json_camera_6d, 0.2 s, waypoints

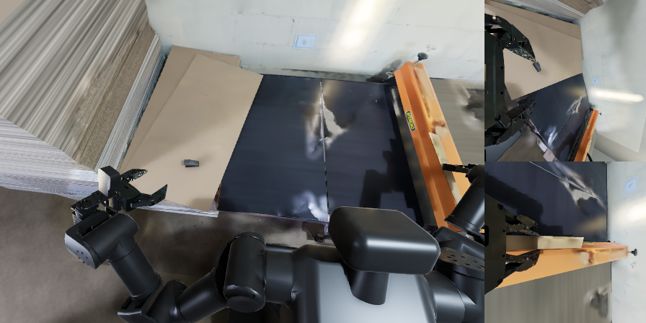R 915 22 916, 6 -14 99, 99 9 -5, 37. L -293 54 745, 46 -37 81, 83 50 -25, 95. Camera 1054, 0 -43 -90
{"right": {"position": [0.915, 0.022, 0.916], "rotation": [0.083, -0.986, -0.145, 0.995, 0.090, -0.048], "gripper": 0.037}, "left": {"position": [-0.293, 0.054, 0.745], "rotation": [0.312, -0.786, -0.534, 0.832, 0.497, -0.247], "gripper": 0.095}}

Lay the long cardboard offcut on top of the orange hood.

{"right": {"position": [0.969, 0.025, 0.914], "rotation": [0.093, -0.984, -0.154, 0.994, 0.101, -0.049], "gripper": 0.014}, "left": {"position": [-0.293, 0.054, 0.745], "rotation": [0.312, -0.786, -0.534, 0.832, 0.497, -0.247], "gripper": 0.095}}
